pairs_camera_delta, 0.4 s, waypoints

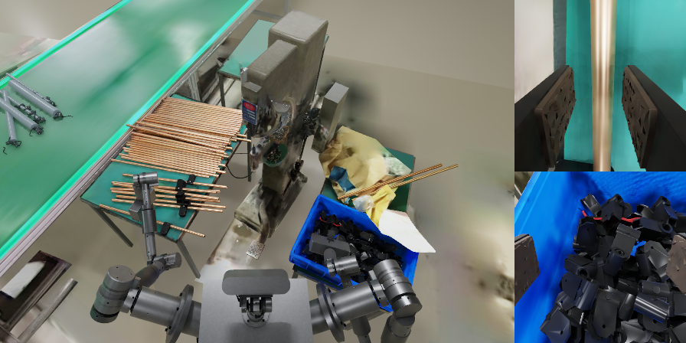R 307 278 1273, 20 -17 97, 96 24 -15, 77. L -555 231 1480, -12 66 74, 28 -70 66, 29. Camera 1389, 1 -57 -82

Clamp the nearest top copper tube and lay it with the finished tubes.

R: position x=+3 y=+1 z=+0 rotation rx=-0.8 ry=-0.2 rz=+0.1 grip=+1 | L: position x=+0 y=-9 z=-12 rotation rx=+0.3 ry=+0.0 rz=+0.0 grip=+29
